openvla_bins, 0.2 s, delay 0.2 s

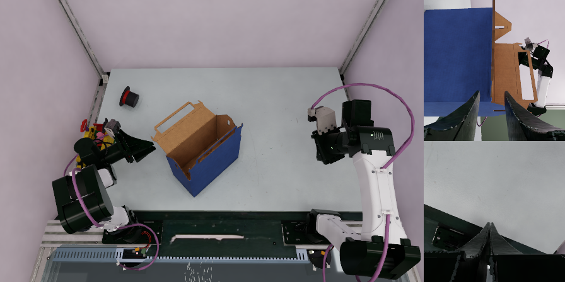R 332 46 811, -18 6 98, 91 -38 19, 0. L -208 15 877, 84 -47 26, 2 -46 -89, 29. Camera 941, -3 -49 -87

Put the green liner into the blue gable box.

128 128 128 128 128 128 0 128 127 127 129 128 129 93
